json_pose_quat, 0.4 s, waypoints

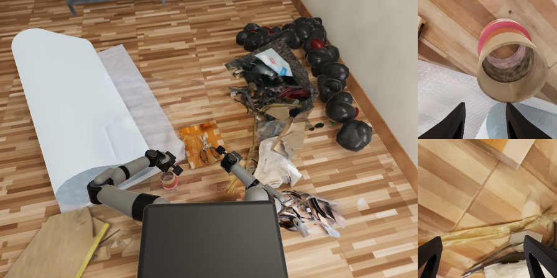R 424 -147 144, 21 1 -98, 70 -70 14, 74. L 391 210 195, 2 0 -100, -77 64 -2, 36. Camera -121 2 1422, 49 -2 -87, -3 -100 1
{"right": {"position": [0.424, -0.147, 0.144], "rotation": [0.037, 0.916, 0.386, 0.099], "gripper": 0.074}, "left": {"position": [0.391, 0.210, 0.195], "rotation": [0.009, -0.424, 0.906, -0.007], "gripper": 0.036}}

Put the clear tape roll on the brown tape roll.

{"right": {"rotation": [0.038, 0.916, 0.387, 0.099], "gripper": 0.075}, "left": {"position": [0.354, 0.249, 0.223], "rotation": [0.000, -0.428, 0.904, 0.003]}}
